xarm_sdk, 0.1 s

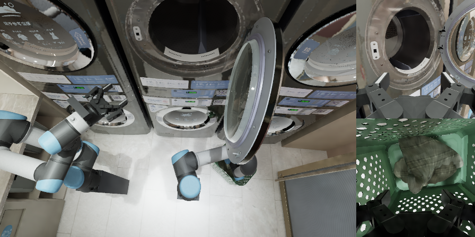R 304 -746 233, -6 13 -99, -77 -64 -4, 85. L 289 -8 1517, 77 -64 -9, -64 -77 0, 85. Camera -64 -263 2198, 37 3 -93, 8 -100 0
right.set_servo_cartesian([303.6, -746.4, 233.4, -177.8, 7.9, -49.9])
right.set_gripper_position(849)
left.set_servo_cartesian([289.3, -7.9, 1516.8, -179.8, -85.0, -39.9])
left.set_gripper_position(849)

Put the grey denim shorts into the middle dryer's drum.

right.set_servo_cartesian([303.5, -745.4, 223.6, -177.8, 7.9, -49.9])
left.set_servo_cartesian([289.3, -8.0, 1516.6, -179.6, -85.0, -40.2])
left.set_gripper_position(850)
